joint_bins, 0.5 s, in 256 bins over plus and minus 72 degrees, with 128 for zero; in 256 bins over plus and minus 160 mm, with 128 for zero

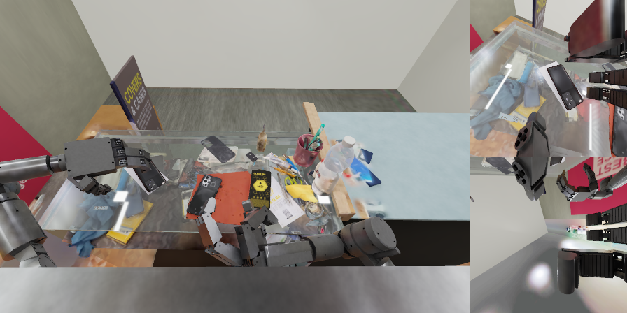R joints -112 103 -126 116 89 -74 -10, 252 -4 232, 91 39 14, 34 -51 -79, 95, tips -59 -42 149, -88 -148 147, -66 -171 144, -6 -90 64. L joints -97 -77 -134 98 -89 -110 -84, 426 357 105, 11 17 -98, 76 -65 -2, 96, tips -60 61 142, -81 169 130, -59 195 128, -11 105 32. Torso joints 274. Base. Head 0 50. Camera 58 -1 632, 64 0 -77, 0 -100 0

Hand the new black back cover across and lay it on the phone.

128 128 128 128 128 128 128 199 128 128 128 128 128 128 128 128 128 128 128 128 128 128 128 128 128 128 128 190 128 128 128 128 128 128 128 128 128 128 128 128 128 147 125 128 128 128
